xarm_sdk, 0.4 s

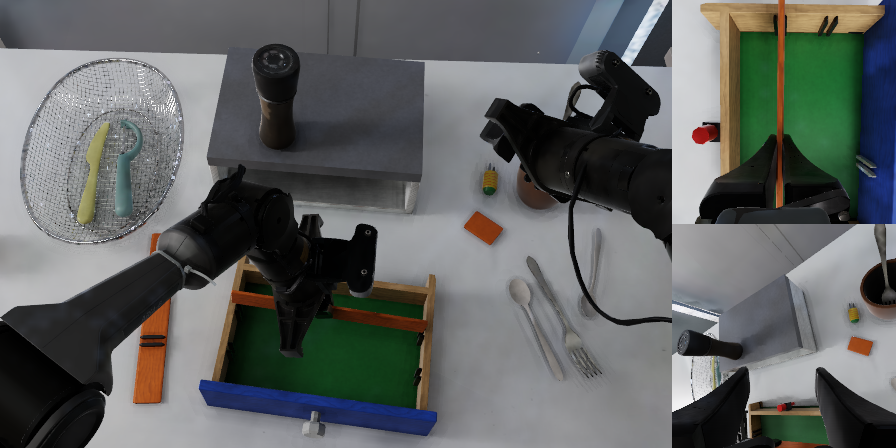R 424 -179 283, 65 34 -69, -20 -79 -58, 54. L 319 10 89, -3 -32 -95, -99 10 -1, 5. Camera 5 7 861, 49 -1 -87, 2 -100 3
right.set_servo_cartesian([424.1, -178.9, 283.4, -139.9, -26.3, -34.9])
right.set_gripper_position(461)
left.set_servo_cartesian([319.3, 9.7, 89.2, -179.6, -18.5, -96.0])
left.set_gripper_position(39)

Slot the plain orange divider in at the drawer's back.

right.set_servo_cartesian([424.1, -178.9, 283.4, -139.8, -26.4, -34.9])
left.set_servo_cartesian([320.9, 8.0, 78.1, -180.5, -18.6, -95.7])
left.set_gripper_position(0)
